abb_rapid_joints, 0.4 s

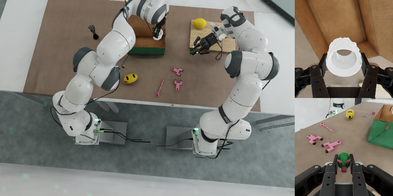R joints -9 33 1 -98 46 80 -145, 505 -271 79, -50 77 -39, 84 54 0, 26. L joints -60 35 27 -72 -15 104 -104, 574 -27 159, -1 0 -100, 96 -28 -1, 62. Camera -141 -8 1182, 26 1 -97, 8 -100 1
T_ROB_R: MoveAbsJ [-9.0,33.3,0.8,-98.0,45.7,79.7,-144.5], vmax, fine, tool0;
T_ROB_R: g_MoveTo 26.0;
T_ROB_L: MoveAbsJ [-59.7,34.6,26.9,-72.1,-15.0,104.0,-104.1], vmax, fine, tool0;
T_ROB_L: g_MoveTo 61.6;

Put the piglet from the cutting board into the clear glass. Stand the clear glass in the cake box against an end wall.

T_ROB_R: g_MoveTo 0.4;
T_ROB_L: MoveAbsJ [-58.9,36.9,25.3,-78.1,-17.2,111.8,-102.1], vmax, fine, tool0;
T_ROB_L: g_MoveTo 22.5;
